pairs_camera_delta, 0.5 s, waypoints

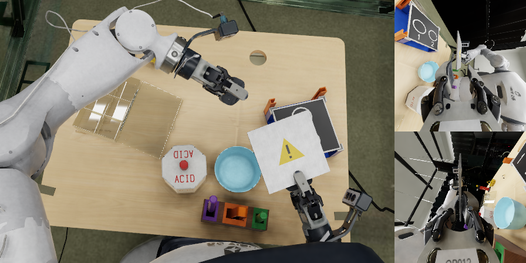R 213 92 845, -34 -94 -1, -4 0 100, 4. L 91 -75 813, 87 47 17, 15 8 -99, 31. Camera 1030, 0 -29 -96

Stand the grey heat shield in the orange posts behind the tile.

R: position x=-18 y=-34 z=-7 rotation rx=+4.0 ry=-3.8 rz=-3.7 grip=-4 | L: position x=+0 y=-1 z=-1 rotation rx=+0.1 ry=+0.1 rz=-0.1 grip=+1
